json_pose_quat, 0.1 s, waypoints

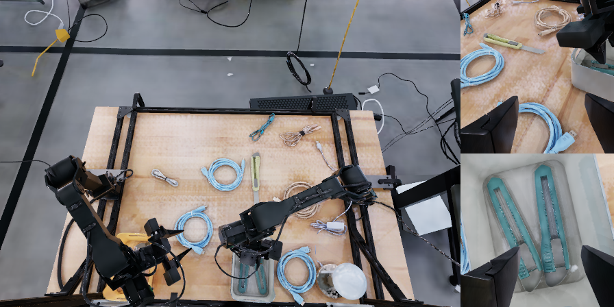R -221 -57 92, -38 5 -92, 22 97 -3, 47. L -195 139 185, 44 -73 -51, -87 -49 -5, 49. Camera -295 4 1033, 41 1 -91, 2 -100 0
{"right": {"position": [-0.221, -0.057, 0.092], "rotation": [0.197, -0.114, -0.974, -0.005], "gripper": 0.047}, "left": {"position": [-0.195, 0.139, 0.185], "rotation": [0.230, 0.745, -0.449, 0.437], "gripper": 0.049}}

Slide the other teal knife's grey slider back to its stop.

{"right": {"position": [-0.220, -0.058, 0.106], "rotation": [0.200, -0.114, -0.973, -0.006], "gripper": 0.048}, "left": {"rotation": [0.227, 0.745, -0.453, 0.435], "gripper": 0.050}}
